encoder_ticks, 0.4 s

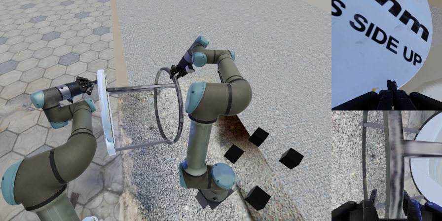R joints 52 -69 79 -99 -60 -21, 662 -423 572, 29 42 -86, 21 85 48, 43. L joints 83 -51 73 -168 -145 55, 795 60 662, 37 -87 -32, 89 23 40, 0. Camera -69 118 1321, 53 -34 -77, -54 -84 0
2643,1258,2952,920,1366,1812,43,2988,1467,2875,139,393,2673,0

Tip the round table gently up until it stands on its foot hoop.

2643,1258,2953,920,1367,1812,42,2988,1469,2879,134,392,2673,0
